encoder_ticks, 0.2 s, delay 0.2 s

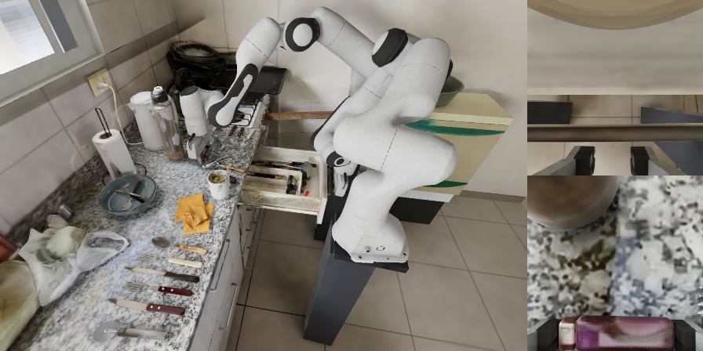R joints 13 58 16 -81 -18 135 77, 638 6 11, -3 0 -100, 6 -100 0, 77. L joints -108 58 27 -135 57 198 -107, 45 -60 -128, 14 1 -99, 6 -100 0, 26. Camera 169 837 694, 17 -73 -67, -97 -23 0
2199,2713,2227,1128,1842,3584,2923,77,816,2714,2354,508,2691,4298,836,26

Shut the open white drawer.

2201,2719,2225,1132,1839,3588,2923,78,818,2709,2352,501,2690,4295,838,26
